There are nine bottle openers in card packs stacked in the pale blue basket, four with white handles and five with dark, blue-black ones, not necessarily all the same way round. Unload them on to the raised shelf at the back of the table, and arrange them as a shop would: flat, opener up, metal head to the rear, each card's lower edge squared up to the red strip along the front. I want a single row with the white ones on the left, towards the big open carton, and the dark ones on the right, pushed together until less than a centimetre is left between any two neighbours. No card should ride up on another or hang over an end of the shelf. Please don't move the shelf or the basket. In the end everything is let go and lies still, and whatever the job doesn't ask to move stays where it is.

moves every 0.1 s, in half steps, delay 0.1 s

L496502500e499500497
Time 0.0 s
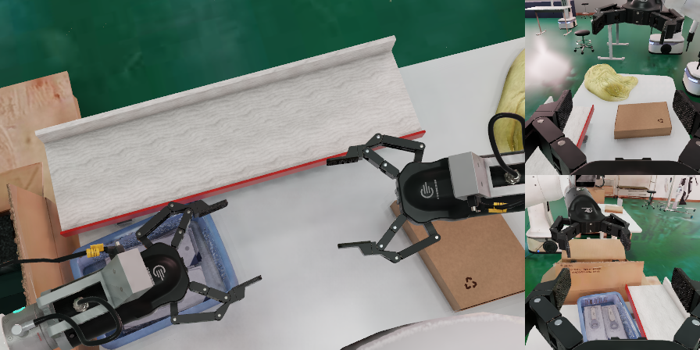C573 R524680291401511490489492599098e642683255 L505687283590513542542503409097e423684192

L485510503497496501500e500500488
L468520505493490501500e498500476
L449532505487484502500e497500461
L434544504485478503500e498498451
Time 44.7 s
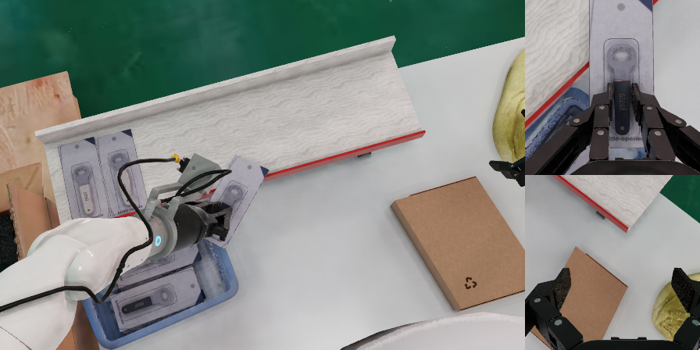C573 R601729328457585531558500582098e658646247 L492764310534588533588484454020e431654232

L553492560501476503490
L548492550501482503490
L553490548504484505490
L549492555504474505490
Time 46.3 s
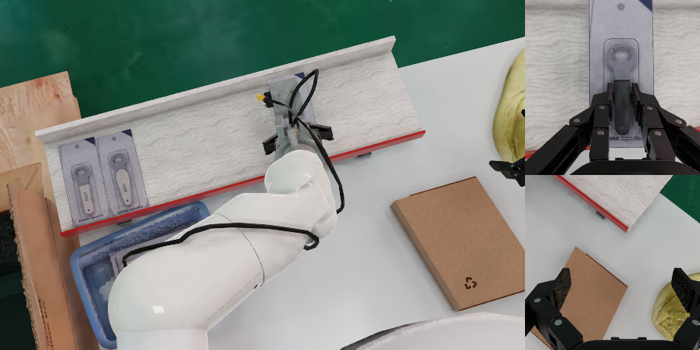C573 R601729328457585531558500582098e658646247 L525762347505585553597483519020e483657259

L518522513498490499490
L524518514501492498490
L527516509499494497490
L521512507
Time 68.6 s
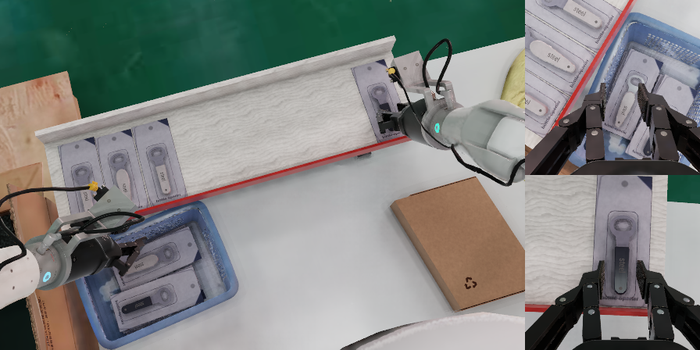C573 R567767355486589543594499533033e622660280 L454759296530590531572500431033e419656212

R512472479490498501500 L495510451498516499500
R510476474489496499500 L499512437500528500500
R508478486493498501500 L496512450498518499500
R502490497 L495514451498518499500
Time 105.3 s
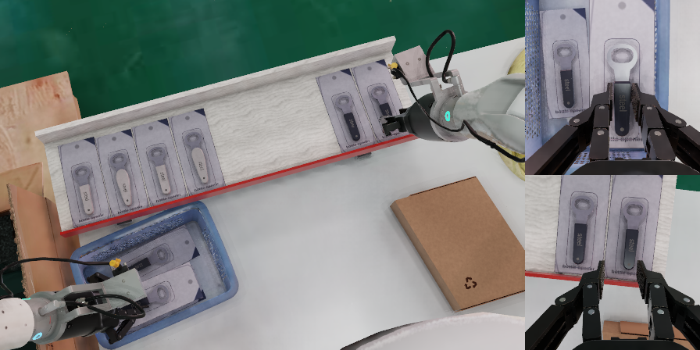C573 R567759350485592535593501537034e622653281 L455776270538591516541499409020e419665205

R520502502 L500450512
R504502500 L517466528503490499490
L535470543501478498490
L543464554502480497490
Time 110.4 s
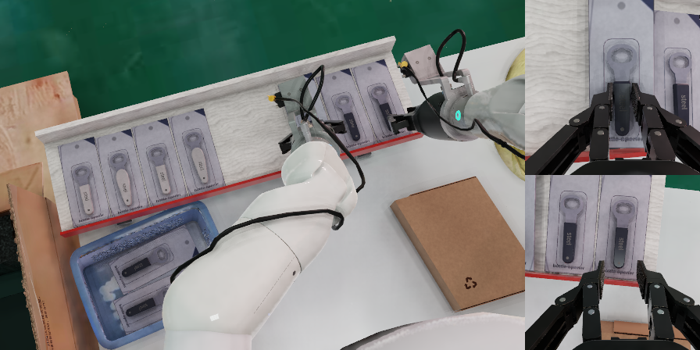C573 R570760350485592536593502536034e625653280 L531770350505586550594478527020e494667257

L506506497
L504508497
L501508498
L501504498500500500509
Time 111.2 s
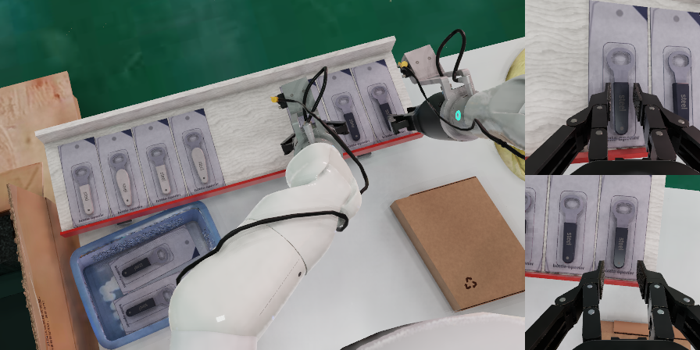C573 R570760350485592536593502536034e625653280 L531771350505586551594479527027e495668257

hold
hold
hold
hold
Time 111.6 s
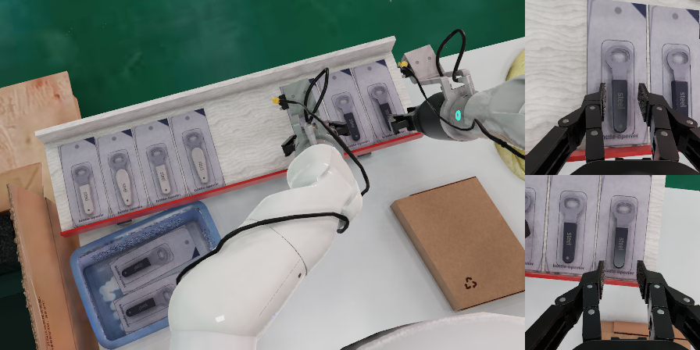C573 R570760350485592536593502536034e625653280 L532771350505586551594479527034e495668257

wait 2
L499484497499508502500
L498468495501514503500
L476456486503520504500
L453458473503526506500
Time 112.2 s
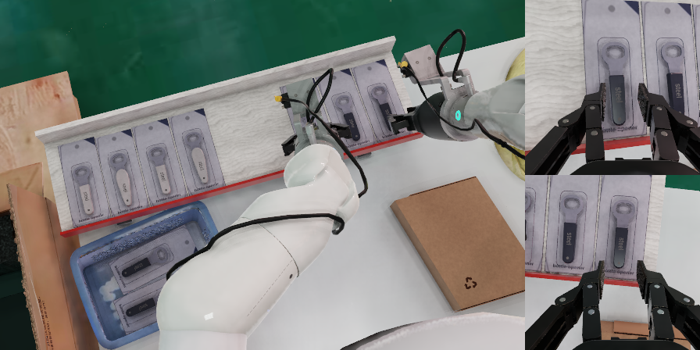C573 R570760350485592536593502536034e625653280 L533768348508586550596480519034e490666258

L426474468502524508500
L417488467503520506500
L422496463502520505500
L446496481501512503500
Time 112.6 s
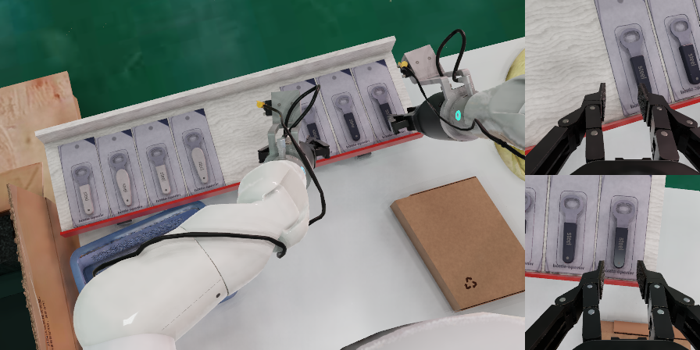C573 R570760350485592536593502536034e625653280 L523764340513586549599485500034e470663256

L451494481501510503500
L451494468501518503500
L433498460501520503500
L447496479501508503500
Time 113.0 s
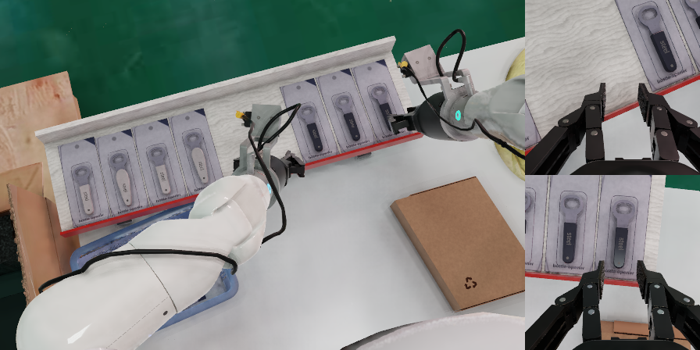C573 R570760350485592536593502536034e625653280 L513764333517586547598487487034e457662251

L453496478499510502500
L453494469497522501500
L432496462495520502500
L427496463497516501500
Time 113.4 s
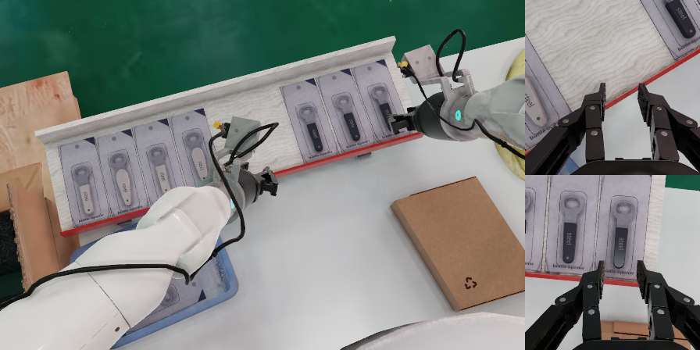C573 R570760350485592536593502536034e625653280 L504764326521588543596490474034e446660244

L434494463498518499500
L435496461500518500500
L459494479501508498500
L460496477501510498500
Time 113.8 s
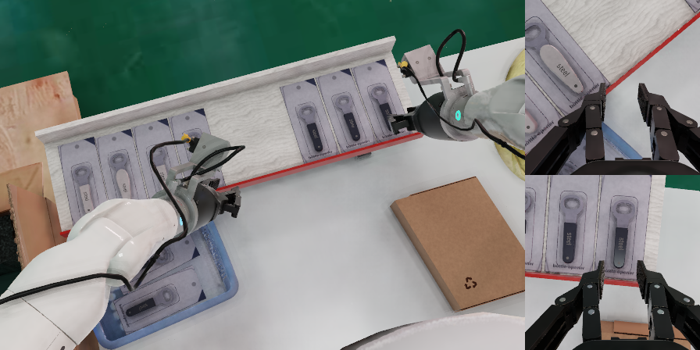C573 R570760350485592536593502536034e625653280 L491764319526589539591491460034e435659235

L455496466504518500500
L433498460503516502500
L456500473502508501500
L458498476502506501500
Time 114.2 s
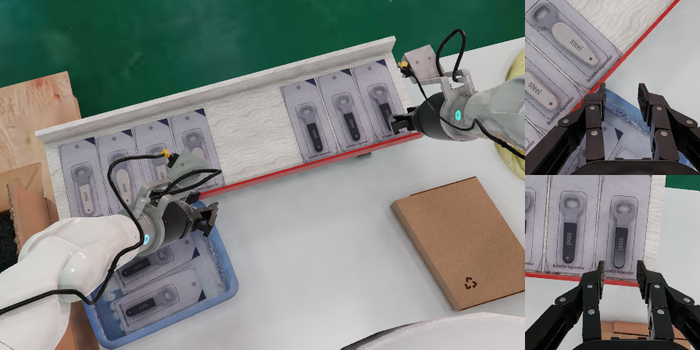C573 R570760350485592536593502536034e625653280 L482764312529588537586493449034e428659227

L452496466505516503500
L437498457505516503500
L457500471502508501500
L457500474501508503500
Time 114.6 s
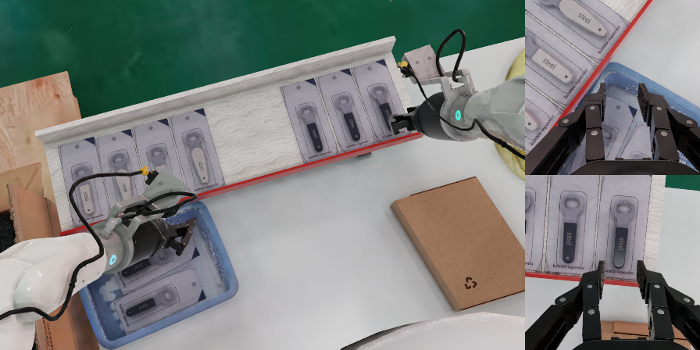C573 R570760350485592536593502536034e625653280 L473764305531588536580497440034e423659219

L454496467504516505500
L437500457503516506500
L456500473501506503500
L459504475501508503500
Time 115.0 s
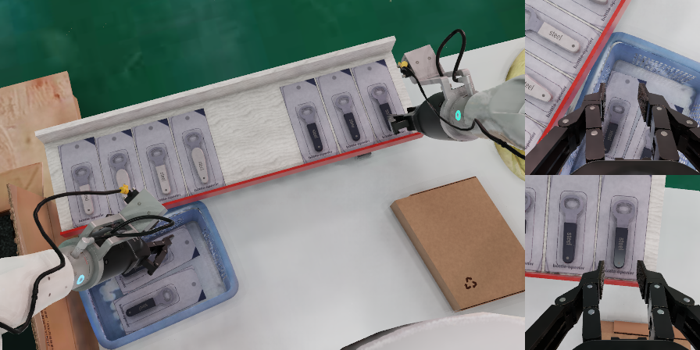C573 R570760350485592536593502536034e625653280 L463765298531588535572502431034e420659212

L454510467503520504500
L439518457501520503500
L459538467499516502500
L477558480499516502500
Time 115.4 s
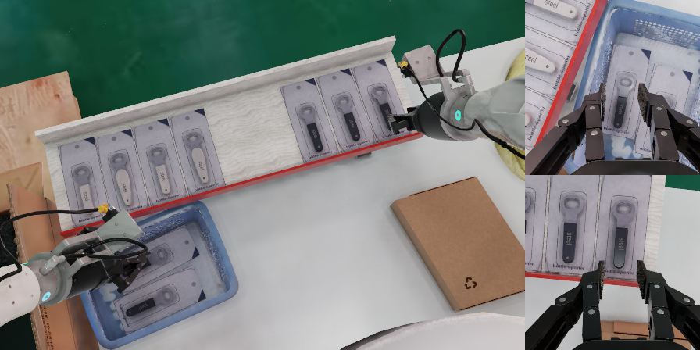C573 R570760350485592536593502536034e625653280 L453768292533589532562505422034e419661209

L490566485501518503500
L499540493500508500500
L505534498500506500500
L505536507502508501500
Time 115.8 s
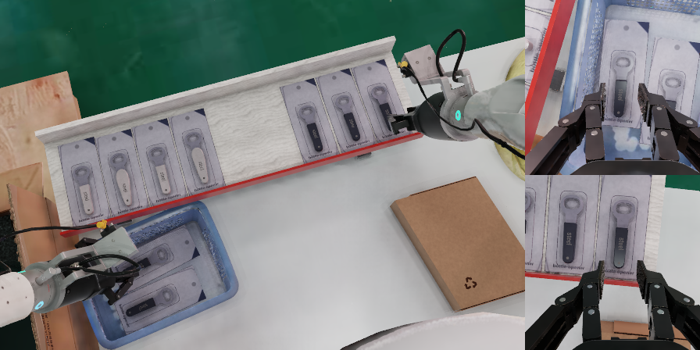C573 R570760350485592536593502536034e625653280 L450778289534590528554506416034e421666211

L507542504
L509532505500504500500
L507522504
L506516506501504498500
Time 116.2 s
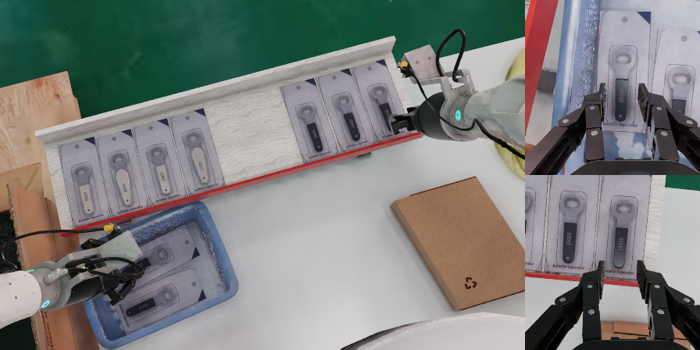C573 R570760350485592536593502536034e625653280 L450785289534590527551507414034e423670214

L506514506
L507514504500502500500
L507514504
L502514505502502501500
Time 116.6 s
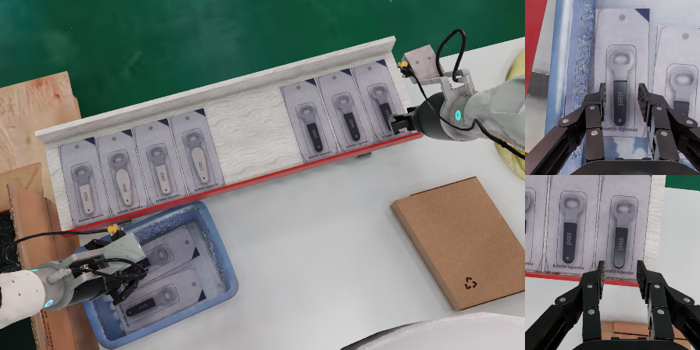C573 R570760350485592536593502536034e625653280 L450789289535590526549507413034e425672215

L503514504
L503506506
L503500506
L503498506
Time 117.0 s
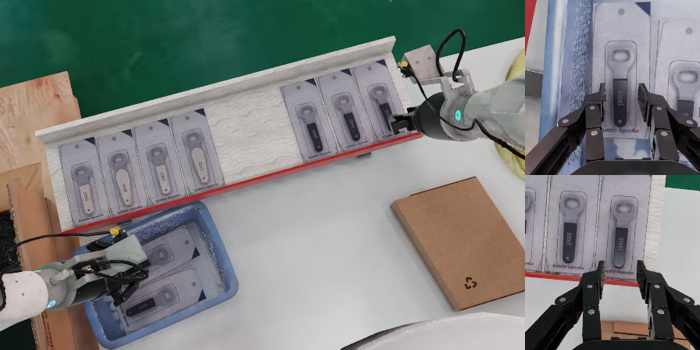C573 R570760350485592536593502536034e625653280 L450791289534590526548507413034e426674216

L502498505
L502498505
L502498505
L503498504
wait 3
L500508500500502500500
L500516500
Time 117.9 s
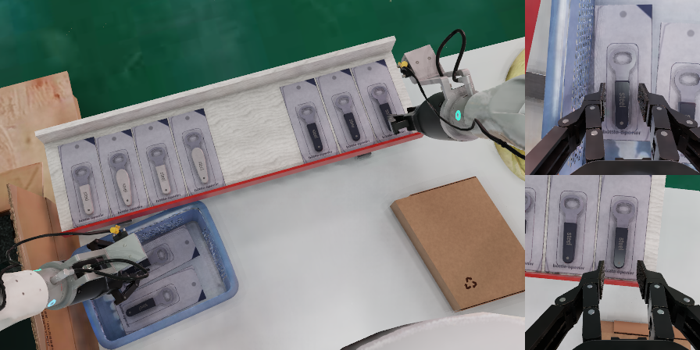C573 R570760350485592536593502536034e625653280 L450791289534590527548508413034e426674217

L504518497
L506516497497500498500
L503510499e512508516
L504510500
